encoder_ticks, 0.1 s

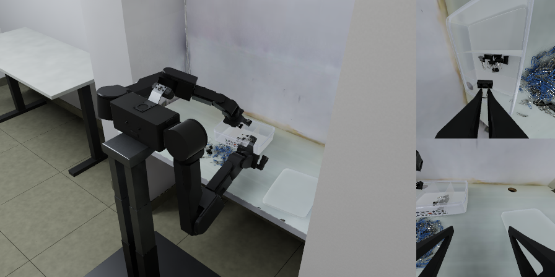R joints 1 5 -2 -113 -5 0 43, 443 -231 120, 93 0 -36, 0 -100 1, 99. L joints 82 -7 -104 66 47 -14 -63, 589 -7 129, 54 7 -84, -84 0 -54, 10. Camera -818 -1002 1214, 63 53 -56, 65 -76 0
2065,2108,2027,758,1990,2045,2538,99,2977,1971,867,2794,2584,1884,1333,10

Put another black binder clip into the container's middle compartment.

2065,2108,2027,758,1990,2045,2538,99,2961,2001,869,2718,2558,1928,1366,0
